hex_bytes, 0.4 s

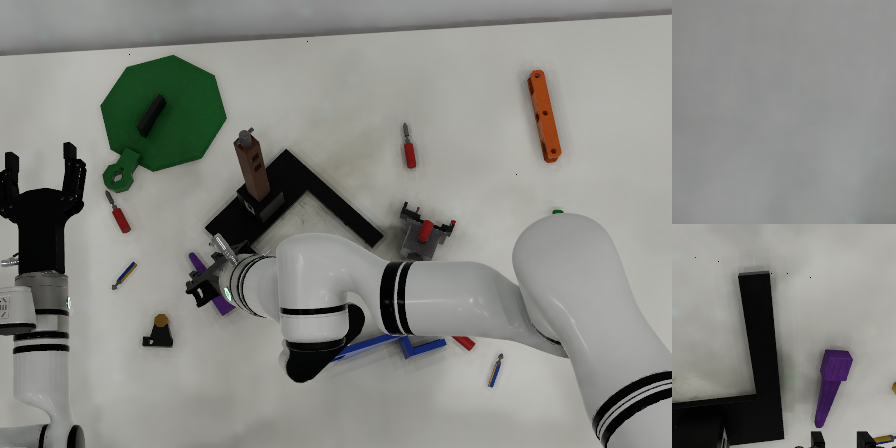R -151 966 239, -41 87 29, -72 -10 -69, 27. L -336 890 348, -11 1 99, 98 -14 11, 62. Camera 1038, 0 96 29, 100 0 0

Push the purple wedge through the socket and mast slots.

8E180393A800800800911800800800800800800000
